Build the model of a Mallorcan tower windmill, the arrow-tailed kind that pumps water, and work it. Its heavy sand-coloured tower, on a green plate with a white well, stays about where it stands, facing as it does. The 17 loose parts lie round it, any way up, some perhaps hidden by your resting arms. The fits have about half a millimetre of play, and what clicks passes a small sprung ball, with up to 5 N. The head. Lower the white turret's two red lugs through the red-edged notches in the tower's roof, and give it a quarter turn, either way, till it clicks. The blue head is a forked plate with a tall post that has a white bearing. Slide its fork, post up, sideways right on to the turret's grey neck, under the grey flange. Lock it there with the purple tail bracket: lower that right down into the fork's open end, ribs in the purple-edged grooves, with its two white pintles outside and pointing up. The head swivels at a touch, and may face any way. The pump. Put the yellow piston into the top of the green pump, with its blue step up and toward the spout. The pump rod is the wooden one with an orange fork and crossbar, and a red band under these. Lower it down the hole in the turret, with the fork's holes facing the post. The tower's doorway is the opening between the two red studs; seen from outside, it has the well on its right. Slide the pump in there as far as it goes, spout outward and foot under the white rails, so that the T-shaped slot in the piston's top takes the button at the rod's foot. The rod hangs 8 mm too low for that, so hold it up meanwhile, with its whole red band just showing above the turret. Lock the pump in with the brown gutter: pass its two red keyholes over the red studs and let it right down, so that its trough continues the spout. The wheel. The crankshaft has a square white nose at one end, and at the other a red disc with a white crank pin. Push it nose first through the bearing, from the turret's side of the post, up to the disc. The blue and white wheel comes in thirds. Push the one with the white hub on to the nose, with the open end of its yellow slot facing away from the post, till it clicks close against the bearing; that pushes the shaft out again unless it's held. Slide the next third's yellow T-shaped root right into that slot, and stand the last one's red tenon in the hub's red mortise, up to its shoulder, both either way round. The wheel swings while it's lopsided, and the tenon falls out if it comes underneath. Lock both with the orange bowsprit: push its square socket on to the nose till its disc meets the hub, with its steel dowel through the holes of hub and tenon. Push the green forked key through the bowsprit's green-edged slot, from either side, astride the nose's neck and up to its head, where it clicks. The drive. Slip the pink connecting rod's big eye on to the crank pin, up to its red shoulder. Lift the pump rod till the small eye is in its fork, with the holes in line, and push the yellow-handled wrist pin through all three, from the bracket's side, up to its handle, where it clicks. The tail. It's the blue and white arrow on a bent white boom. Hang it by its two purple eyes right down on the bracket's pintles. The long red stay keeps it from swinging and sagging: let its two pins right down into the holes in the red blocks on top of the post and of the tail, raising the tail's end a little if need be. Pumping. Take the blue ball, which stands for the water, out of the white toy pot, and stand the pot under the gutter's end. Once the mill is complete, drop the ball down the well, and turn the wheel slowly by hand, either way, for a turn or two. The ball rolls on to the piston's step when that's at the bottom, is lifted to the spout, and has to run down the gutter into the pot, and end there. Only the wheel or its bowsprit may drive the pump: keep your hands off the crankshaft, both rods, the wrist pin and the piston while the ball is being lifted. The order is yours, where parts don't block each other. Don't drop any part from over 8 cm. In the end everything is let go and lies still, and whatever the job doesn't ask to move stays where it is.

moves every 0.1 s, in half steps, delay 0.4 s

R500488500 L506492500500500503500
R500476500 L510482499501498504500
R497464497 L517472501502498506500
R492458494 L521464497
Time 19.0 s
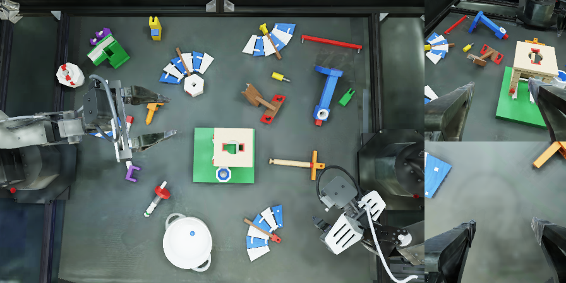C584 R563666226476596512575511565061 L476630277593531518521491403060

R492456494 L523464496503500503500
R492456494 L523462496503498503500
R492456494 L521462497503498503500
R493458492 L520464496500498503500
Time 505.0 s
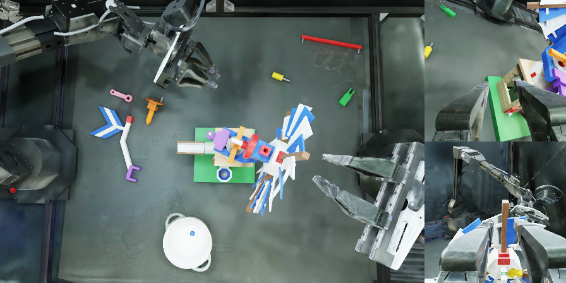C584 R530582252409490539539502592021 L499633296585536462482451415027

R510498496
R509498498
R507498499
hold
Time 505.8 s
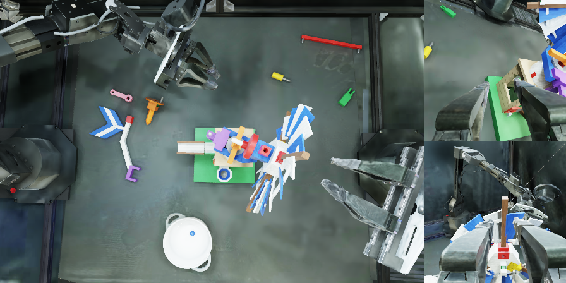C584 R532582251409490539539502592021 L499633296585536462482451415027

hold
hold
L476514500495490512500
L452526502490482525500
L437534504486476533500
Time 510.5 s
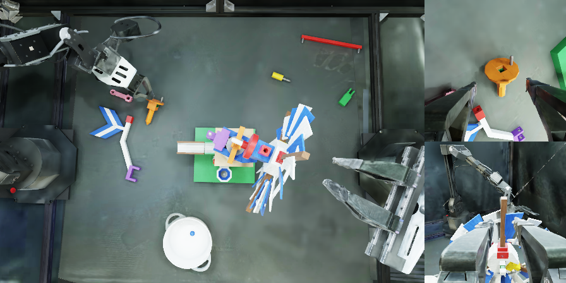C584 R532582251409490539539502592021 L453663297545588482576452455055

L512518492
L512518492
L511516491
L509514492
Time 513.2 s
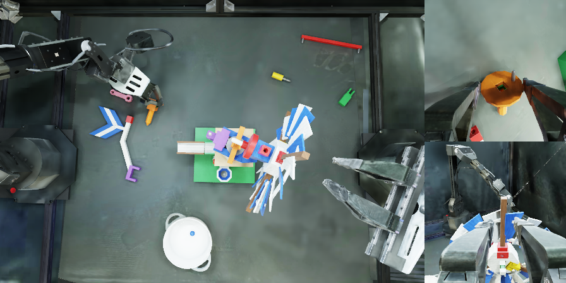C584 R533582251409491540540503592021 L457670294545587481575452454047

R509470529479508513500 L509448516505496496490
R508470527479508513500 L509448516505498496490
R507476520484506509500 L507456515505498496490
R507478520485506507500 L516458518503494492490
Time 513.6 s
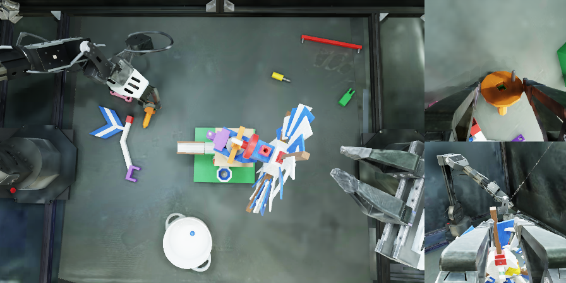C584 R534578255411490545543517589021 L456668292543588479575453454047

R507480518487506509500 L521458521502492487490
R506480519487506509500 L525454523501490486490
R506478519488506508500 L527452525501490483490
R506478519488506508500 L526450527501488483490
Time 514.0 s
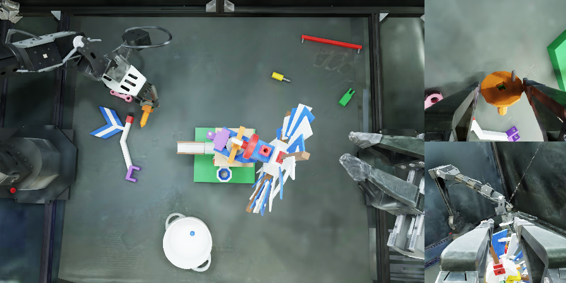C584 R535575258413491548545526586021 L456663292543588479575453454047

R506480519487506509500 L526450530501488483490
R506480519485506507500 L525450529501488483490
R505482514490504506500 L519456528504490486490
R505482514490504506500 L519456528504490486490
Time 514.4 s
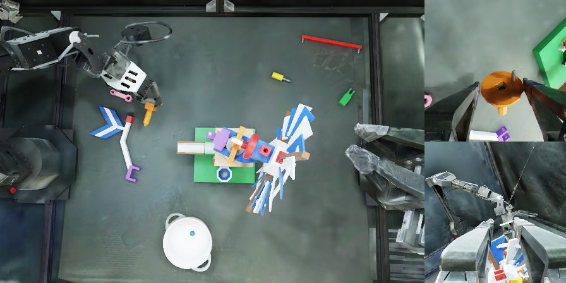C584 R536573261415491552546534582021 L459658293549585479573447457047

R505482514488504508500 L522454528502490485490
R504480517487506509500 L524450527501490483490
R504482517488506508500 L524450527501488483490
R504482517488506508500 L524448527501488483490
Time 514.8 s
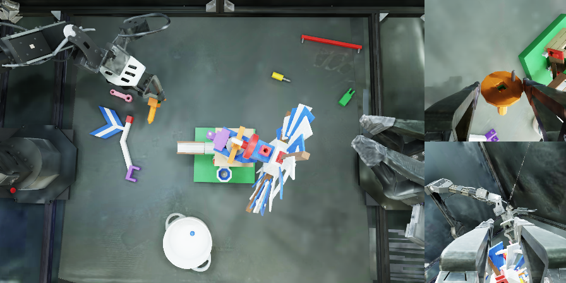C584 R537571263416491554547540579021 L462654294554582479572443460047

R504482517488504508500 L525446529501490483490
R504482520488506508500 L523444530501488483490
R503484516490504506500 L519452528504490486490
R502486514490504506500 L519452528504490486490
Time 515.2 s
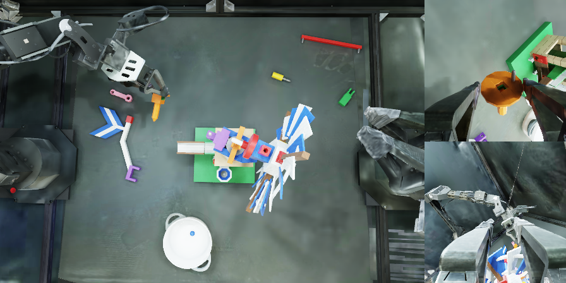C584 R537569265418492557547546575021 L466649295560578480569437464047

R499488514488504508500 L521450527502488485490
R499488517488504508500 L522446528501488483490
R499488517488504508500 L522446528501488483490
R499488517488504508500 L522444528501488483490
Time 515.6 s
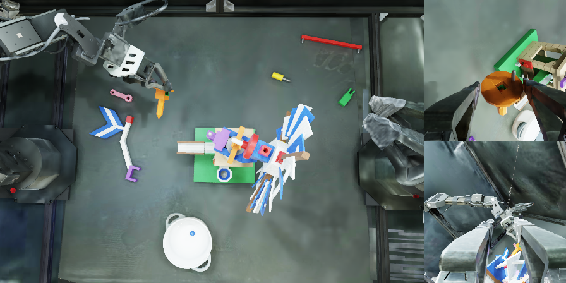C584 R538568268420493559548552571021 L468645296564574481567433467047

R498488515488506508500 L522444531501486483490
R496488517488506508500 L522444528501486483490
R498490513491504505500 L518450527502488485490
R495494515491504505507 L516450528502490485490
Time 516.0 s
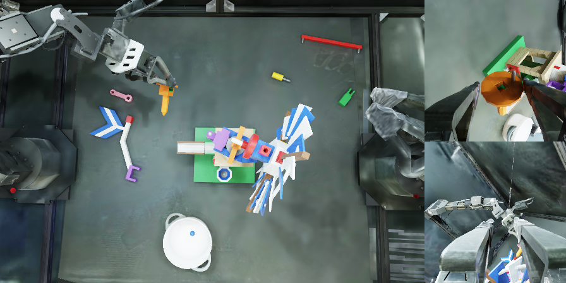C584 R538567271421494561547559566021 L472640297570569482563429470047

R492494515490504506506 L519448528501490483490
R489496515490504506500 L519444528501488483490
R489496518490504506500 L519444528501488483490
R490494519490504506500 L521442530503488482490
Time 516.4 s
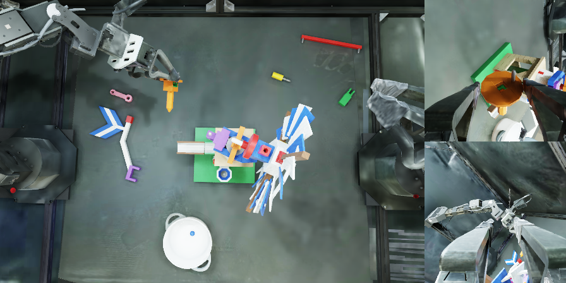C584 R537566273423495563546564562023 L474637298574565483561425474047

R490494519490504506500 L522442528503488482490
R490494519490504506500 L521440527503488482490
R493496514491504508500 L517446522502492485490
R491496514491504508500 L517446522502492485490
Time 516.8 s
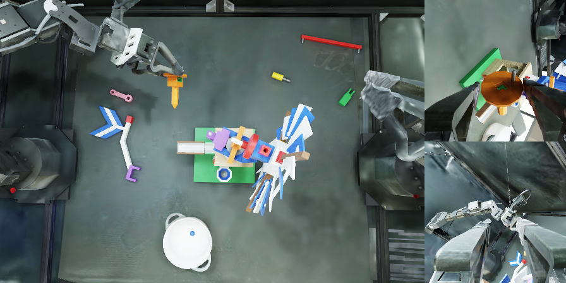C584 R536566275424496565545569556027 L478632300579560485556420478047

R489496515490504506500 L518444524502490485490
R489496520490504506500 L521442524504490483490
R488498523490506506500 L521438524503490482490
R487498522490504506500 L523438520501490483490
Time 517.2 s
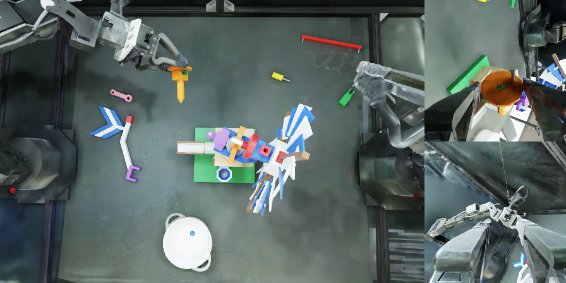C584 R534567278426498567544574551027 L480627301583555488552417481047

R486498520490504506500 L521438521501490483490
R487498519490504506500 L520438520503490482490
R489498515492504507500 L516444518502492485490
R490498516492504507500 L517444520502492485490
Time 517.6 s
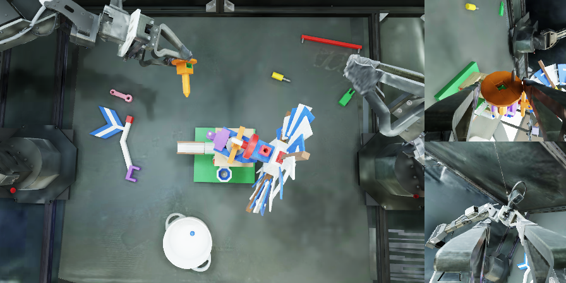C584 R532568281427500569543578546027 L483623303586550490548414484047

R489498518491504508500 L519440518504492483490
R487496522491506508500 L520440520503490482490
R487498522490506506500 L520438520503490482490
R487498522490504506500 L520438520501492483490
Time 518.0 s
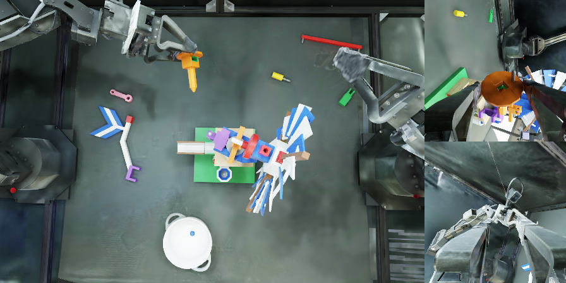C584 R530569283429502570541582540027 L486618304589544493543411487047

R486496520488504508500 L520438520501492483490
R487496522489504509500 L518438521501490483490
R492496518492504507500 L516448518501492486490
R490496516494504505500 L514448517502492485490
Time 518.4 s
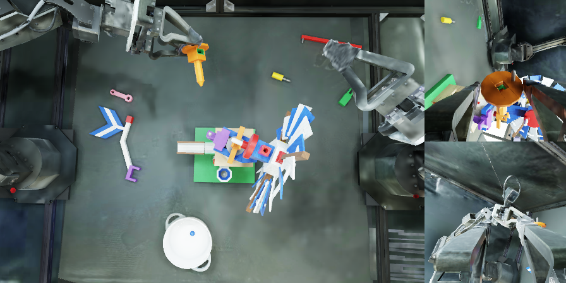C584 R528570286431504572540585534027 L489614305592539495538408490047

R489496515492504507500 L516448518501492483490
R487496519491504508500 L519444518501492483490
R489496520490504506500 L520444520500490484490
R490496522490504506500 L520444520501490483490
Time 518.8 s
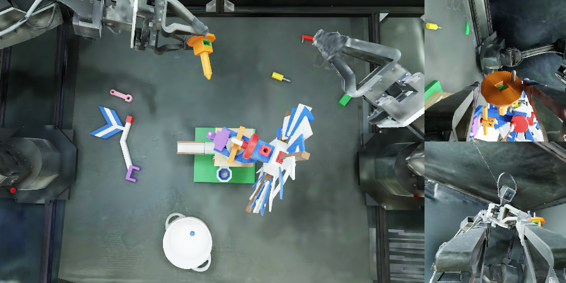C584 R526572290432506573538588528027 L492608307595532498532406492047

R489496520491504508500 L519444518501492483490
R489498520491504508500 L519442518501492483490
R493494517492504507500 L513450518501492486490
R495492515494504505500 L512448516501492486490
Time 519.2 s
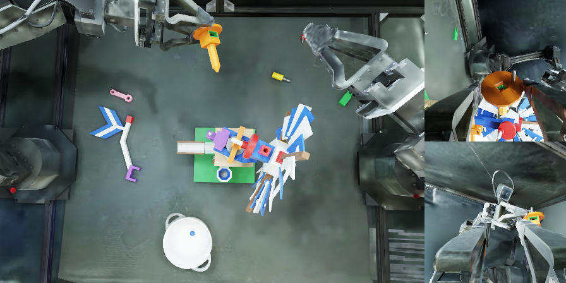C584 R523573292434508574535591521027 L496603308597526502526404495047

R493492514492504507500 L514446519501492486490
R492494515492502507500 L516444518502492485490
R493494517494502508500 L517442520501492483490
R494492518494504508500 L516442518501492483490
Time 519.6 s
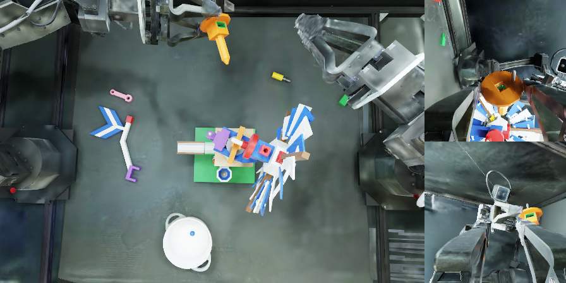C584 R522574295435510575533593516027 L498599309598520505520402497047

R494492518494504505500 L517442517501492483490
R493492517494504505500 L514442517501492483490
R495492515495504504500 L513448515501494486490
R498492510 L509450516501494486490
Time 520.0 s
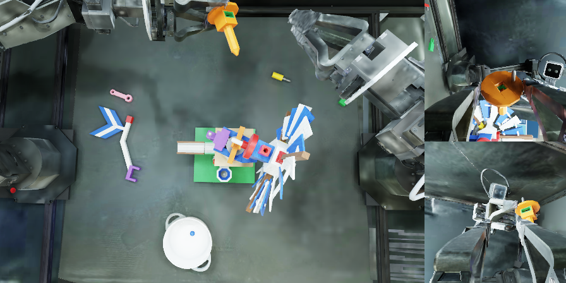C584 R520575297436512576531595511027 L502594310599514508514401499047

R500490506 L509450516502494487490
R501488504 L509450513502494487490
R503488503 L508450512502494487490
R503488503 L505454512502494487490
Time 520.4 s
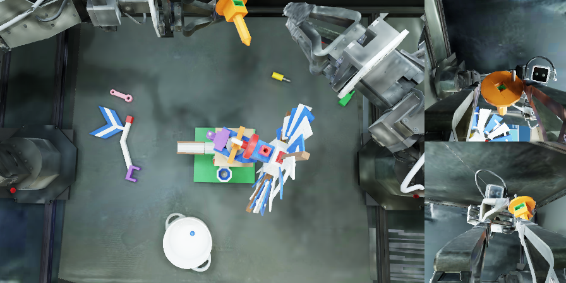C584 R519576299437514576530595508027 L504590311599509511509400501047

R501492504 L503454513501494489490
R503492503 L503456513502496490490
R501496502 L505456512502496490490
L504460510502496490490
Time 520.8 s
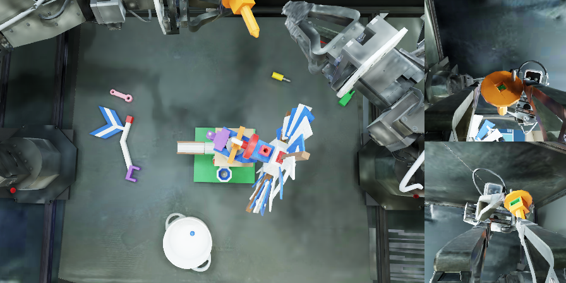C584 R519575299437513576530595508027 L506587312599505513505400502047

L501458510502496490490
L501460510502496490490
L501460510505496490490
L501460510505496490490
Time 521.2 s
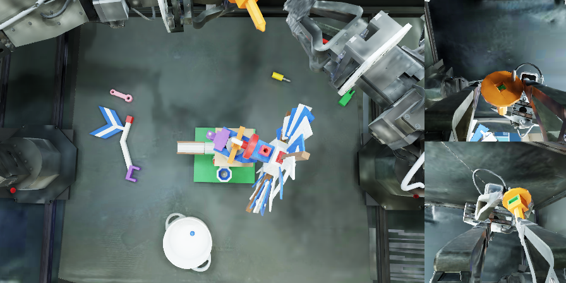C584 R519575299437513577529595508027 L508585313599503515503400503047

L501458510503498492490
L498460510503498492490
L499462508502496490490
L499462508502496490490
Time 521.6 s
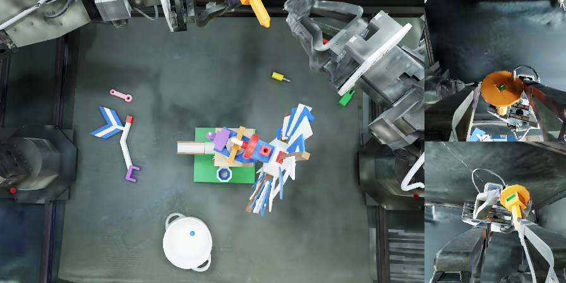C584 R519575299437513577529595508027 L509583313599501516500400503047

L501460507502496490490
L499460508503498492490
L501458510503498492490
L498462510503498492490
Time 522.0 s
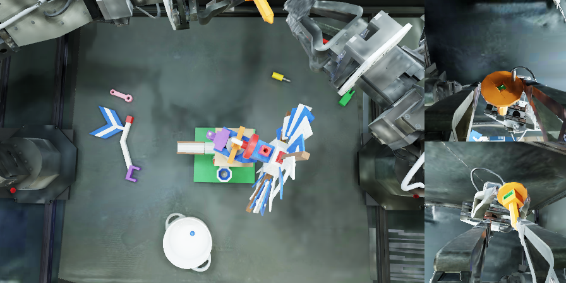C584 R519575299437513577529595508027 L509582314599499517499400503047

L497464508503498492490
L494466508503498495490
L495466507505498493490
L494466505505498493490
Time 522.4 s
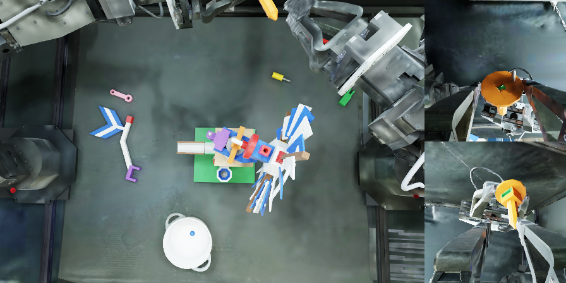C584 R519574299437513577529595508027 L510581314598498518497400504047

L494466505505498493490
L494472505
L495478504
L496484501
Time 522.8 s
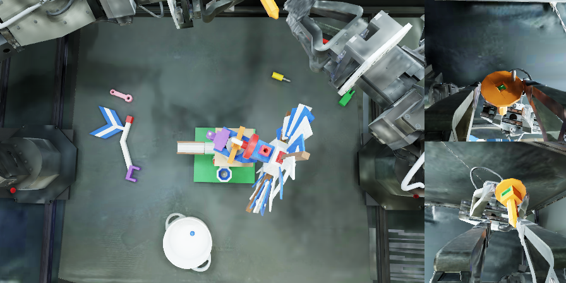C584 R519574299437513577529595508027 L510580314598497518496400503047

L494488502
L496494501
L497496503
L498498504
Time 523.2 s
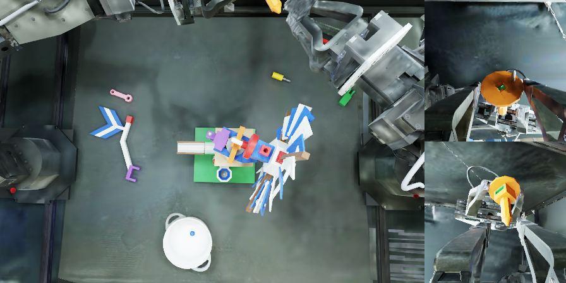C584 R519574299437513577529595508027 L510578314598495518495400502047

hold
hold
hold
hold
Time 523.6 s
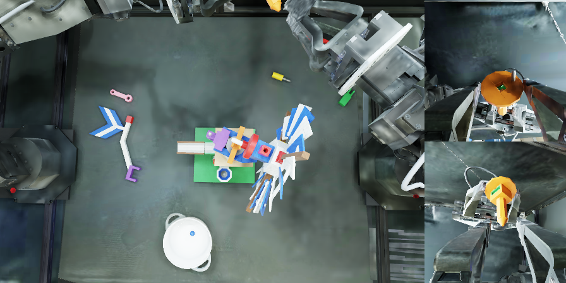C584 R519574299437513577529595508027 L510577314598494518494400502047

R495500507
R489502512
R486504520498500501500
R486508523
R484508522
R485508519
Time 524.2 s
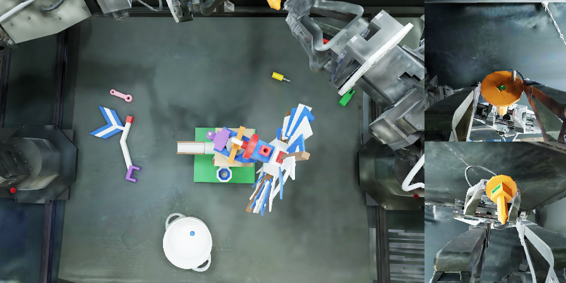C584 R518574299436512576528596508027 L510576315598494518494400501047

R488508513
R491508514
R491508514
R492508515
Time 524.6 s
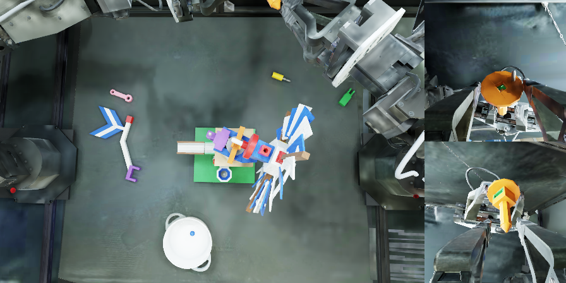C584 R517574302436512576527596507027 L510576315598494518494400502047

R492510515
R492510515
R492508512
R492508512
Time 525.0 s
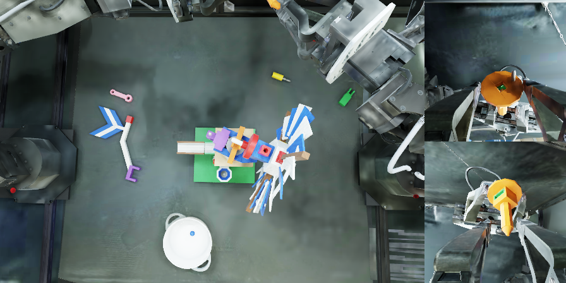C584 R515574303436512576527596508027 L510576315598494518494400502047

R492508512
R493508514
R493508514
R493508514
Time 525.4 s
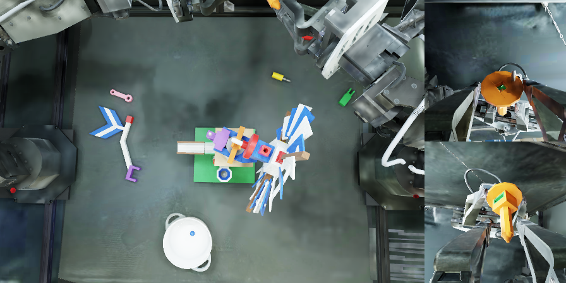C584 R514574305436512576527596508027 L510576315598494518494400502047

R495508510
R494508511
R494508511
R494508511
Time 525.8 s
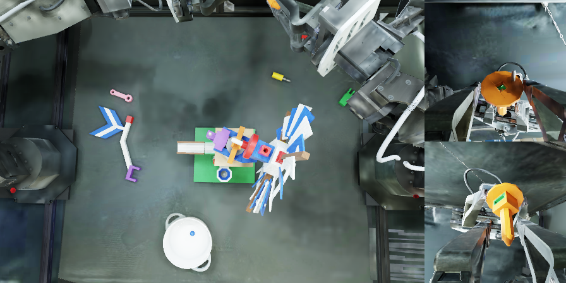C584 R513575306436512576527596508027 L510576315598494518494400502047

R496506511
R497506508
R498508507
R498508507
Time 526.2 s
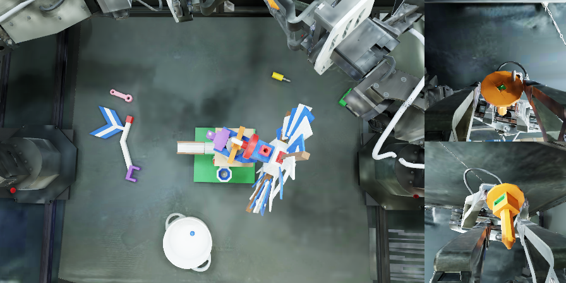C584 R512575307436512576527596508027 L510576315598494518494400502047

R498504504
R500502503
hold
hold
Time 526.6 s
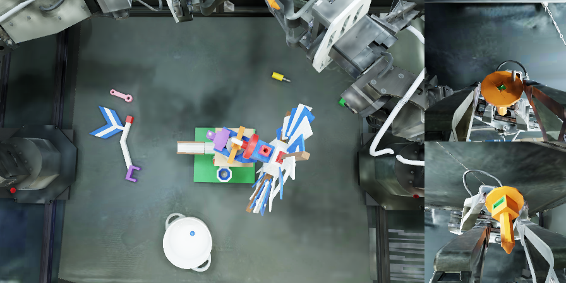C584 R512575308436513576528596507027 L510576315598494518494400502047

hold
hold
R500502500499500498483
R500502500499500498483
R500500500502500499490
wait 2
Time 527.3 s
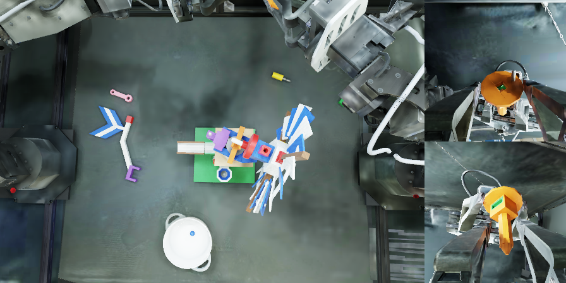C584 R512576308436513576528596507020 L510576315598494518494400502047

hold
R501500502500500500488
hold
hold
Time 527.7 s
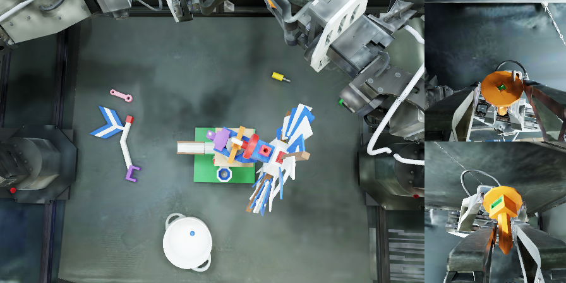C584 R512576308437513576528596507013 L510576315598494518494400502047

hold
hold
hold
hold
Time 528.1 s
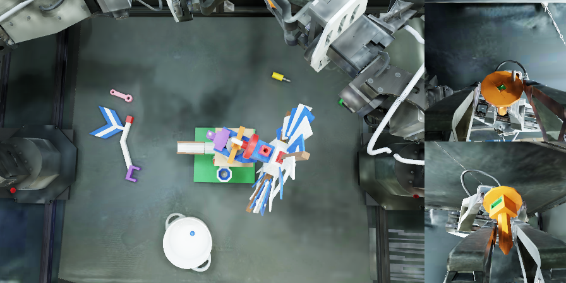C584 R511576308436513576528596507013 L510576315598494518494400502047

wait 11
L500502497498500501514
L500500497500500500514
L498502501500500500511
hold
hold
hold
hold
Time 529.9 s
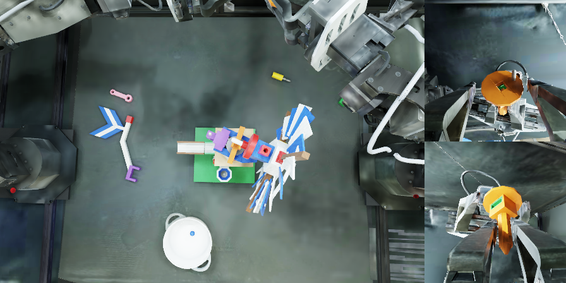C584 R512576308437513576528596507013 L510576315598495519494400502059

L485500498
L472502495
L473500497
L473500502
L473500502
L472500501
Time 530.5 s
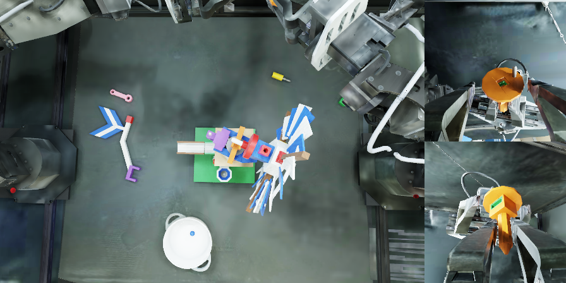C584 R512576308437513576528596507013 L508577314598495517494400502059

L474500501
L477502504
L479504503
L479506503
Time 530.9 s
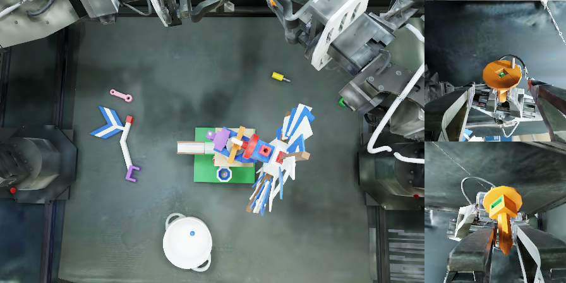C584 R512576308437513576528596507013 L505577313598494518494400502059

L481504503
L489502502
L493502504
L494502505
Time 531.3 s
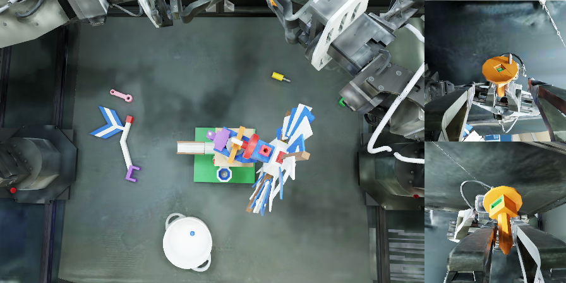C584 R512576308437513576528596507013 L501577312598494518494400502059

L494502505
L495502507
L498502504
L497502503
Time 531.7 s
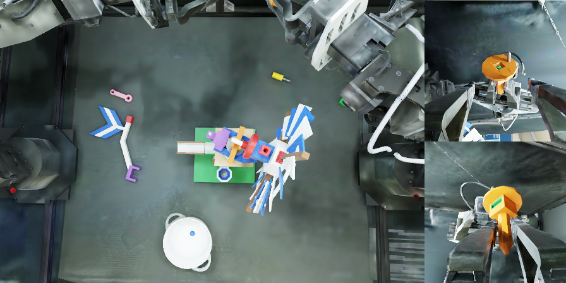C584 R512576308437513576528596507013 L500577312598494518494400502059

hold
hold
hold
hold
hold
